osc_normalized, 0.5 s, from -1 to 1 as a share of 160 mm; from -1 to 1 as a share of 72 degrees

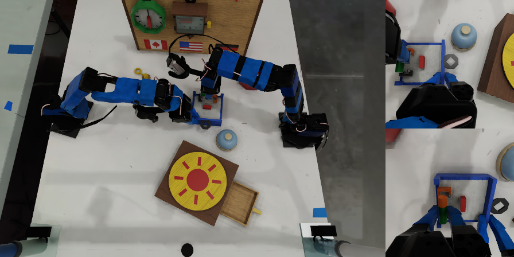R 65 -66 55, 1 3 -100, -100 3 -1, 11. L -10 -34 37, 0 -51 -86, -100 3 -1, 6. Camera -258 -45 623, 37 2 -93, 7 -100 0

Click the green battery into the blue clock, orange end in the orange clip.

[-0.015, 0.000, -0.053, -0.007, 0.002, 0.000, 1.00, 0.000, 0.000, 0.000, 0.000, 0.000, 0.000, 1.00]
